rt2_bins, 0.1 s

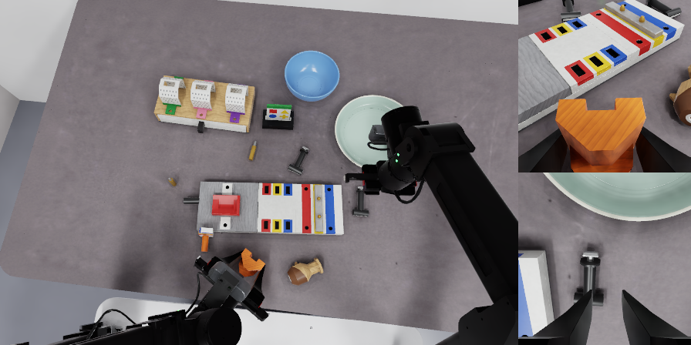R 355 -229 72, 1 0 -100, 7 -100 0, 24. L 182 23 39, 73 -46 -50, -53 -85 0, 50. Camera 144 5 763, 31 3 -95, 9 -100 0

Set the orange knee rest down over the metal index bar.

0 130 116 128 128 128 128 193 128 128 134 128 128 128 237
